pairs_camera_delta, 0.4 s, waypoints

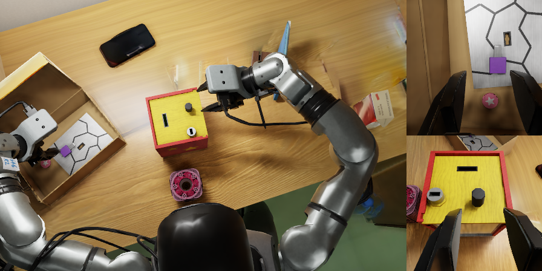R 1 -74 803, -80 27 54, -19 -96 19, 36. L -345 18 885, 27 -6 96, 65 74 -13, 39. Camera 942, 0 -19 -98

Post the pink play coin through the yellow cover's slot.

R: position x=+0 y=-1 z=+0 rotation rx=+0.2 ry=-0.3 rz=-0.2 grip=+1 | L: position x=-16 y=+12 z=+2 rotation rx=-13.8 ry=-14.0 rz=+3.4 grip=+1
